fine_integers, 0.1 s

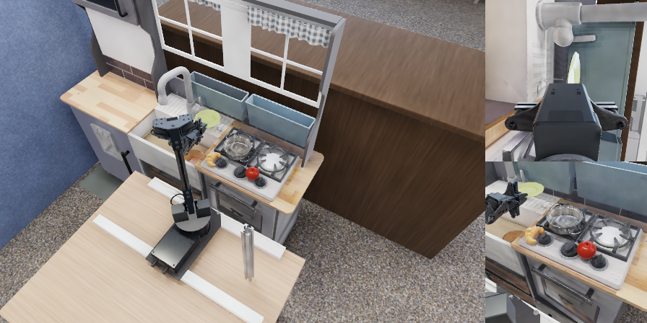R 318 194 65, 94 19 -27, 27 4 96, 2. Camera -341 -388 958, 52 33 -79, 53 -85 0
31756,19359,6546,12954,15690,11989,231

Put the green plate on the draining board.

32996,20068,1571,12863,16067,11895,0
